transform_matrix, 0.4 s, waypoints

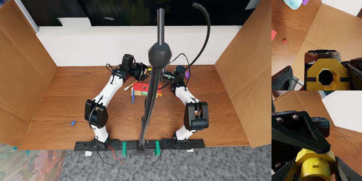R 394 -72 337, 33 94 3, 82 -27 -50, 40. L 397 -61 332, 34 -85 -40, 47 -21 86, 57. Camera -184 42 995, 55 -2 -84, -2 -100 1
right matrix: 0.466 0.822 0.327 0.394 -0.193 -0.266 0.944 -0.072 0.863 -0.504 0.034 0.337; gripper: 0.040
left matrix: 0.813 0.473 0.338 0.397 0.477 -0.209 -0.854 -0.061 -0.333 0.856 -0.395 0.332; gripper: 0.057

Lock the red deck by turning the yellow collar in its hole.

right gripper: 0.026
left matrix: 0.811 0.466 0.355 0.399 0.485 -0.195 -0.852 -0.061 -0.328 0.863 -0.384 0.340; gripper: 0.058
